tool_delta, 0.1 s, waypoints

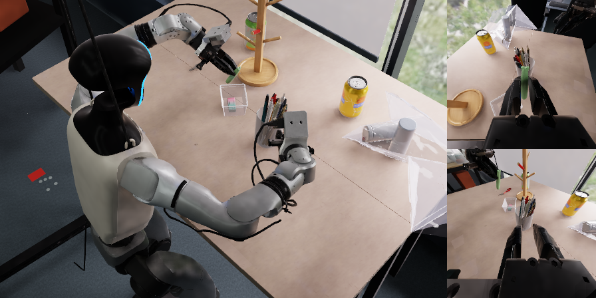R 143 892 792, -11 37 92, 99 4 10, 18. L 26 876 989, 76 51 -40, -46 -1 -89, 11. Camera 1069, 0 77 64, 100 0 0

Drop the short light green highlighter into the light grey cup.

R490500488500497499499 L500500500500501499489
